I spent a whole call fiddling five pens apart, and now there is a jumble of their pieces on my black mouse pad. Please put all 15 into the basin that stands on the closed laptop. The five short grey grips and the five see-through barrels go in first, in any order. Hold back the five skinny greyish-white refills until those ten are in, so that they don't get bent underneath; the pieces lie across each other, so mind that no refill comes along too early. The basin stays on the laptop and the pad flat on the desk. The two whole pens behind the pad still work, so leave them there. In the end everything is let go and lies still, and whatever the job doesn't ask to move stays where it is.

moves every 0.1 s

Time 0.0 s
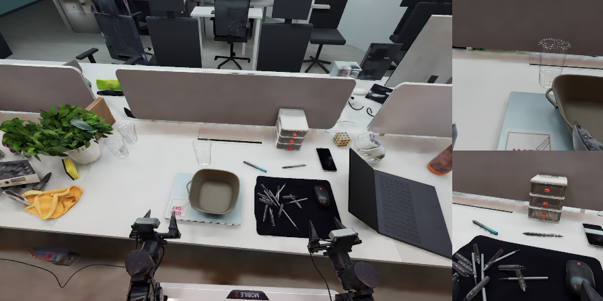C549 R583678319489499599599494511087 L443676326504503600600493496087

R495498507495501500500
R489496515491501500500
R482487528480504500500
R476482537471506500500
R475488539463507500500
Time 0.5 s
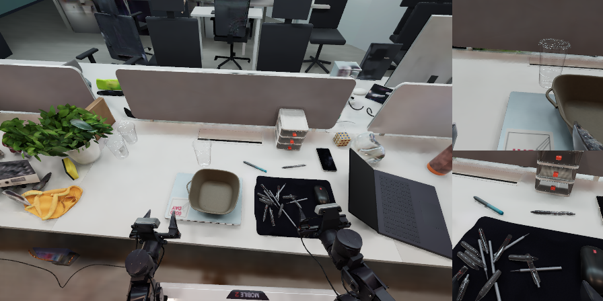C549 R575675331492533594599496510087 L443676326504503600600493496087

R477498534459508499500
R478504530456508498500
R478505528456508498500
R476506528457507499500
R474507528457506499500
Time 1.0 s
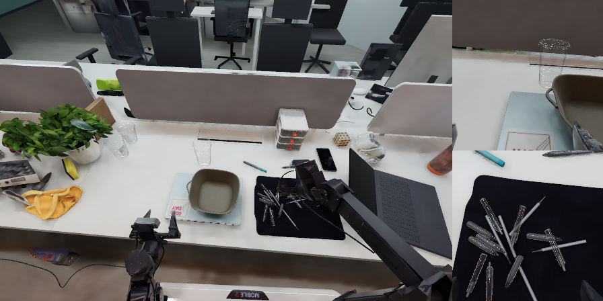C549 R563674351501585553600498501087 L443676326504503600600493496087

R480506519469505499500
R487506508479503499500
R495499499490502500500
R498498496496501501500
R500497496
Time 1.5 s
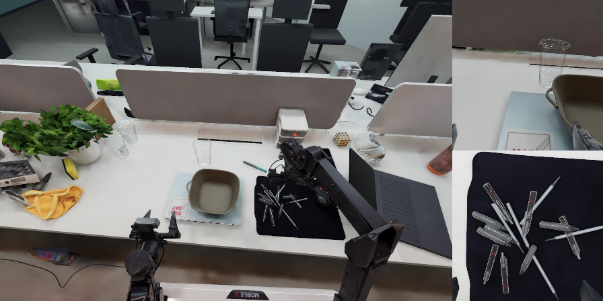C549 R558677355503595530600497497087 L443676326504503600600493496087

R500496498
R500497498
R500497498
R500497498
R500497499
R500498500
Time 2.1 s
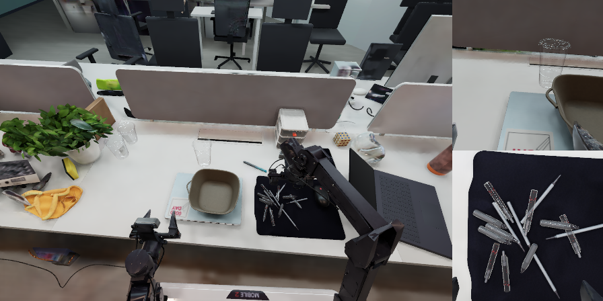C549 R558676355503595530600498497087 L443676326504503600600493496087

hold
hold
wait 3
R497507495500500500460
R495514490499499500460
R488532479497497500460
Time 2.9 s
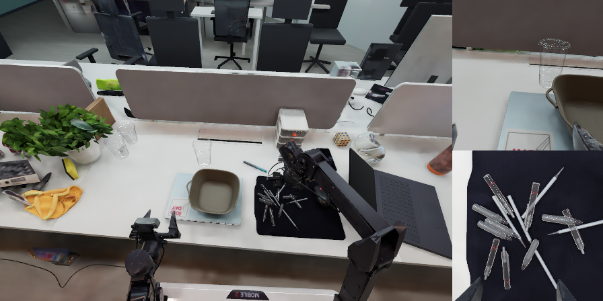C549 R557680352503596529600498498047 L443676326504503600600493496087

R483546471495496500468
R480551468495496500481
R480549470496497501494
R485535480
R489523488
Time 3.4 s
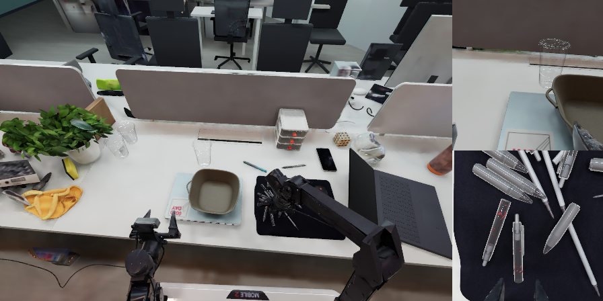C549 R550701337502598521600498503022 L443676326504503600600493496087

R494509497
R497503500
hold
hold
hold
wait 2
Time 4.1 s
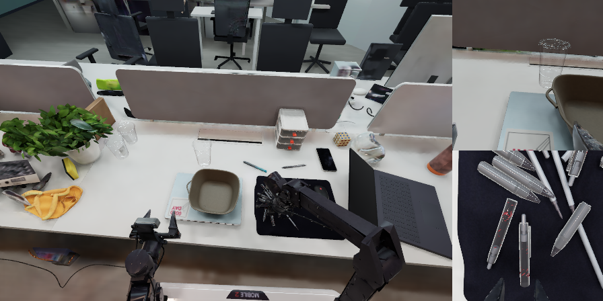C549 R548702337501598522600499503022 L443676326504503600600493496087

hold
R502509499
R502517499499499499500
R502525500
R501529502499498499500
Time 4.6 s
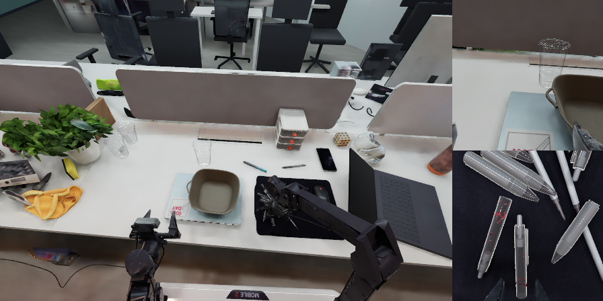C549 R549709336502598521600498503022 L443676326504503600600493496087

R500527502
R500522502
R500514502
R500509502
R500505501
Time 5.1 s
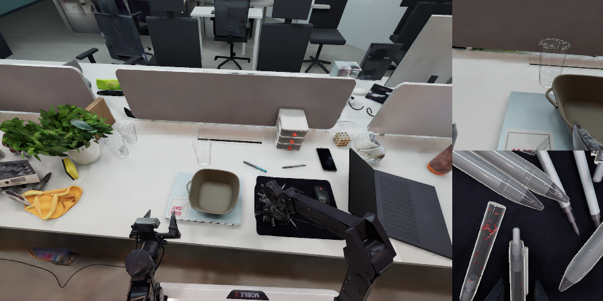C549 R549716337502598521600497504022 L443676326504503600600493496087

R501504500
R501502500
R501502500
R501502500
R501502500
R501502500
R501502500
